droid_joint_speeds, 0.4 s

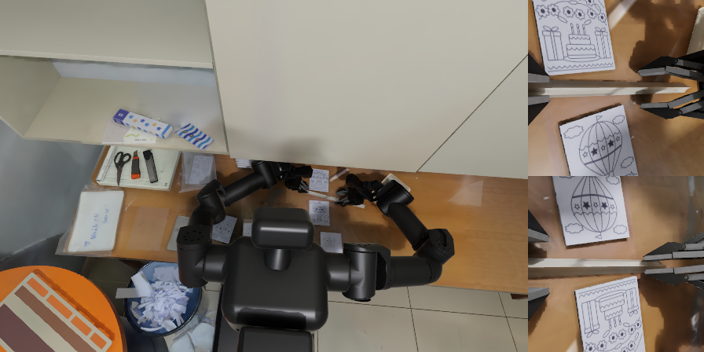R joints -30 -67 47 -91 -26 10 56, 426 -298 21, 13 62 -77, 98 -20 0, 44. L joints -54 10 -68 -72 6 28 -56, 460 -140 25, -7 -65 -76, -97 21 -8, 13. Camera -176 37 1209, 51 2 -86, 7 -100 2

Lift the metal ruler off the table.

[0.00, 0.00, 0.00, 0.00, 0.00, 0.00, 0.00, 0.58, 0.15, 0.22, -0.04, -0.45, -0.20, -0.04, 0.37, 1.00]
